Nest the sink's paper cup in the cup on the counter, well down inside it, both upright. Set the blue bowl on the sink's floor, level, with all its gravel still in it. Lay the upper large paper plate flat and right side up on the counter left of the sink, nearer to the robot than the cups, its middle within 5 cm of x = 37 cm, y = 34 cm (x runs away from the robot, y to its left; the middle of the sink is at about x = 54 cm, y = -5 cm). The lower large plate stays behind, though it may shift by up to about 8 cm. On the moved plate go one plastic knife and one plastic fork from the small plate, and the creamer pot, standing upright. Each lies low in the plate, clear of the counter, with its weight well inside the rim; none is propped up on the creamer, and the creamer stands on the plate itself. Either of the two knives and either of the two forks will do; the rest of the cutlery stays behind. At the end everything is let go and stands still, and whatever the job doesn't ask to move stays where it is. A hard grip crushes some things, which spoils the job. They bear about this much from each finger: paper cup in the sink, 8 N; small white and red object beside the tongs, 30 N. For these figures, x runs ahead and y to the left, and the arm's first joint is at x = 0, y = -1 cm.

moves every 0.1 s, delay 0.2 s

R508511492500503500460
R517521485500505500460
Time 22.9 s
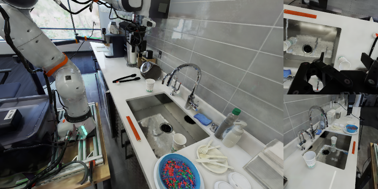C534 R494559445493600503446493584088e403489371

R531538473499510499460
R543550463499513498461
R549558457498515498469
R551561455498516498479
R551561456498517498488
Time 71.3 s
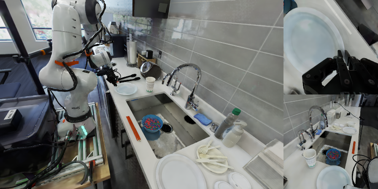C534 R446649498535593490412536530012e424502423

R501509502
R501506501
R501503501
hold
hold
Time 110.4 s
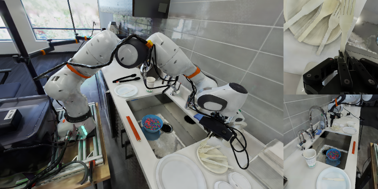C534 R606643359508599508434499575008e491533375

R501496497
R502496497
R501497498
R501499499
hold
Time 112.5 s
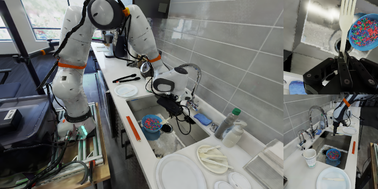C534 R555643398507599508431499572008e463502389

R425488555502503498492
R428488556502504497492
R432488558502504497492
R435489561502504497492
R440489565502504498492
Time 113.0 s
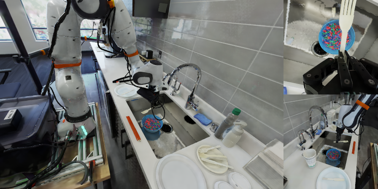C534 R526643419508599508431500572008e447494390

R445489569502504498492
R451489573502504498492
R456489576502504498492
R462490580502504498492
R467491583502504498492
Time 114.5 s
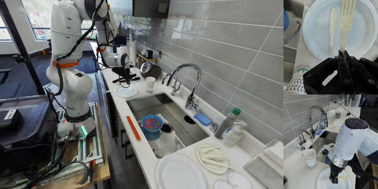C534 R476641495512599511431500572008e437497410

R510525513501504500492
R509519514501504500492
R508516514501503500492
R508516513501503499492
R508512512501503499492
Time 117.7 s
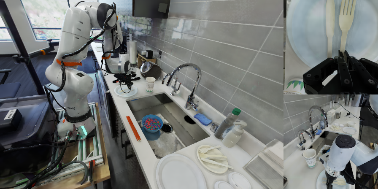C534 R478655499512599511433500575008e444506421

R500500500500500500511
hold
hold
hold
hold
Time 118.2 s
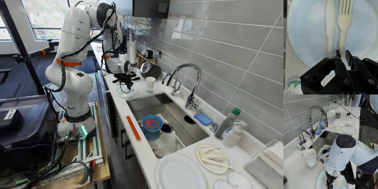C534 R478655499512599510433500575020e443506421

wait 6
R500485501
R499470501
R488461509498491501538
R475456515496483502538
R459466525493473503536
R450477533492467504527
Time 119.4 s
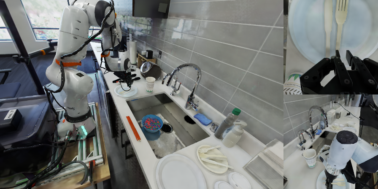C534 R477648501512599512431500572027e442503419

R445488540491463504518
R445495544490461505510
R446500547490460506500
R446503550490460507500
R458518542492469506500
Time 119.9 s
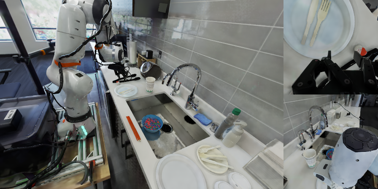C534 R458638512507599507407504537058e438501417

R469531533493478506500
R483537521495487505500
R492537514496492504500
R497527510497495502500
R499517510498497501500
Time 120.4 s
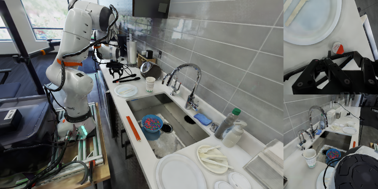C534 R445642522502600502400501507058e440507425

R500510510
R500506509
R499506508
R499506507
R499507506
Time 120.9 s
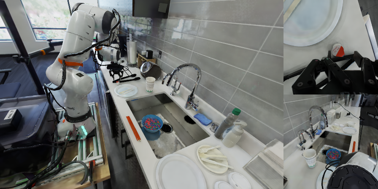C534 R445646523501600501400501505058e441510428

R499506504
R499503502
hold
hold
R500498499
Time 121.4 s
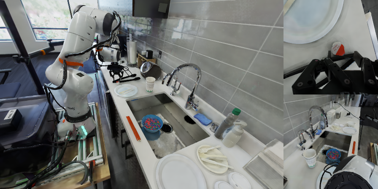C534 R445648525501600500400501504058e441512430

R499498498
R499499498
R499499498
R499499498
R499499498
R499499498
R500499498
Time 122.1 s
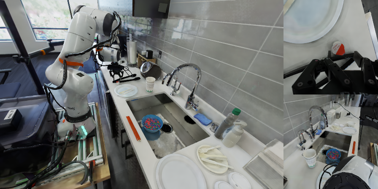C534 R445648525500600499400500504058e441512430

R500499498
R500499498
R500499498
R500499498
R500499498
R500499498
R501499497500493500500
R503499496500486500500
R504500495501481500500
R506501495501479500500
R507501495501478500500
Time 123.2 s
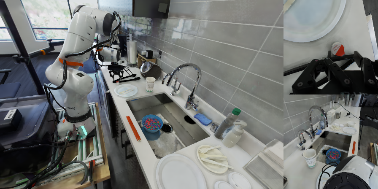C534 R445648524500600499400500496058e442512430

R507502496501477500500
R506507497501480500500
R505512498502483500500
R503518500502489500500
R501523504502493501500
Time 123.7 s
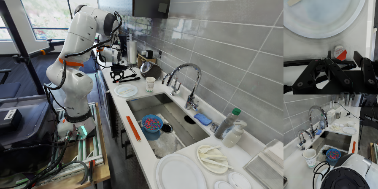C534 R447649521500600498404500470058e443512429

R499520507503496501500
R500516509503498501500
R501511510504499501500
R502507511504499501500
R503506511504499501475
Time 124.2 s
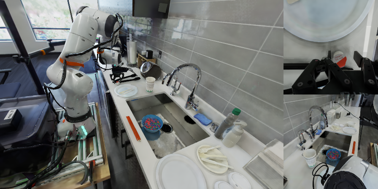C534 R447654519500600497407499464058e444513430

R503506510503499501475
R502506508502499501478
R500505507502500501488
R499503506
R498502504
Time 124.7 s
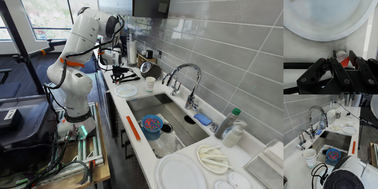C534 R448655521500600499407500463035e446514430

R498502502
R499502501
R499502500
R499502499
R499502499
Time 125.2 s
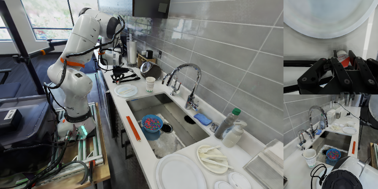C534 R447655522500600500407500462034e447515431

R499502499
R499502499
R499502499
R499502499
R499502499
R499493499
R499484499
R499476499
R500468498
R502470496
R503474493
R502479491
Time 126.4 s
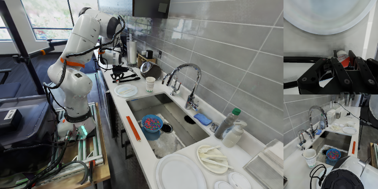C534 R447652524499600502407500462034e447515430

R501483490
R500485490
R500487491
R500490493
R500495494
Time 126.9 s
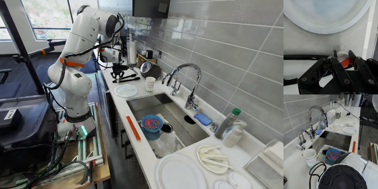C534 R447648524499600501407500464034e446513428

R500499496
R500502498
R500502500
R501502501
R501501502
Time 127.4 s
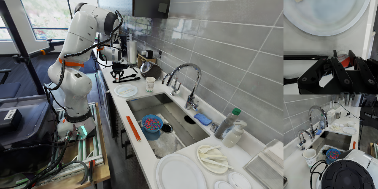C534 R447646521500600500407500463034e445510427

R501501503
R500501503
R500501503
R500501503
R500501503
R500501503
R500501503
R500501503
R500501503
R500501502
R500501502
R500501502
hold
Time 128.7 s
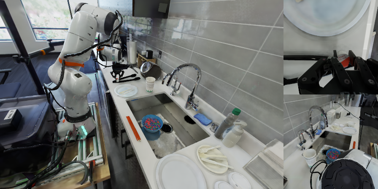C534 R447646522500600500407500463034e445510426

R510501489
R521501477
R533500462
R541498449
R542495443
R539493441
R525500454
R512509467
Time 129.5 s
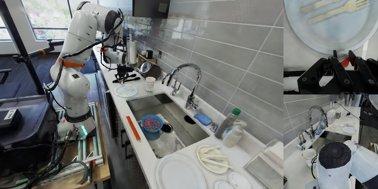C534 R461648511498600500407498463034e449508422

R502512480
R497513487
R498512492
R499513495
R500511496
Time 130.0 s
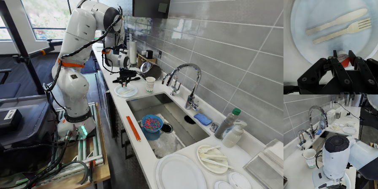C534 R466651502498600500407498464034e450507418

R499508497
R499504497
R500502498
R500502498
R500502497
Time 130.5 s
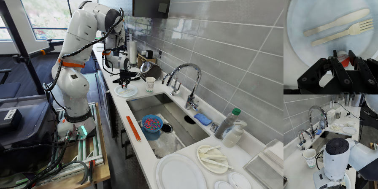C534 R465654502497600501407498463034e451508419

R500501497
R500501497
R500501497
R500501497
R500501497499501499518
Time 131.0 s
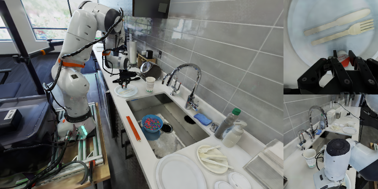C534 R465654502499600500407499462034e451508419

R500501497499501499518
R500501497499501499516
R499501497499501499507
R499500498
hold
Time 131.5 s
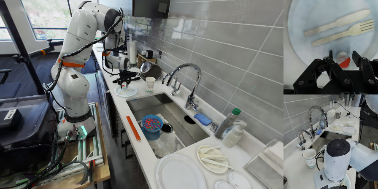C534 R466654501499600500407499462052e451508419

hold
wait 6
R500486499
R501473499
R500457499
R499445498
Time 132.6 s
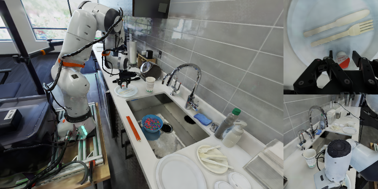C534 R466654501500600500407500463052e450507419

R498434496
R498428494
R498431492
R497437492
R497458492500497502500
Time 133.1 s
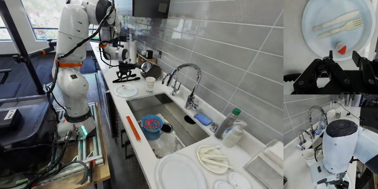C534 R466635503501600500406501465052e443500411

R497477493500497502500
R497492494500498503500
R496499494499498504500
R496501495499498504500
R496499497500498503500
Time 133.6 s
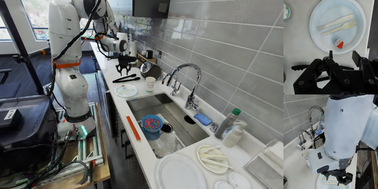C534 R466622502503600500407503464052e436494404

R497499498500498503500
R498499499
hold
hold
hold
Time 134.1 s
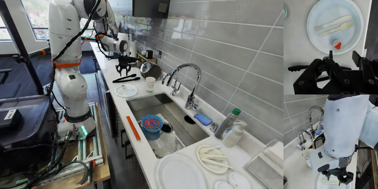C534 R466622501499600500407499463052e436494404

hold
hold
hold
hold
hold
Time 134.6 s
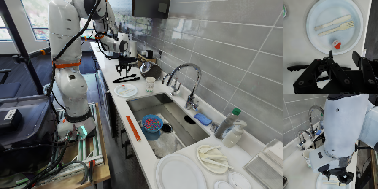C534 R465622501499600500407499462052e436494404

hold
hold
hold
hold
hold
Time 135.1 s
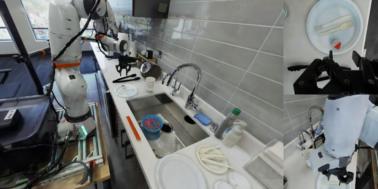C534 R465622501499600500407499462052e436494404

hold
hold
hold
hold
hold
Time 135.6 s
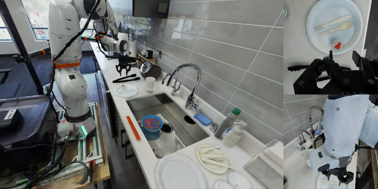C534 R465622501499600500407499462052e436494404

done
